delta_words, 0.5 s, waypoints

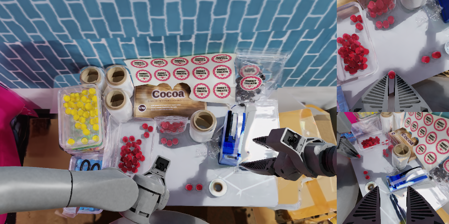R 201 788 174, -44 86 25, 50 0 87, 71. L -83 913 93, -2 99 15, 91 8 -41, 14. Base. Camera 954, -4 93 36, 100 4 0

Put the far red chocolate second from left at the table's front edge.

R right 0 open 1 L right 2 down 12 tipaway 0 close 4 B500500500
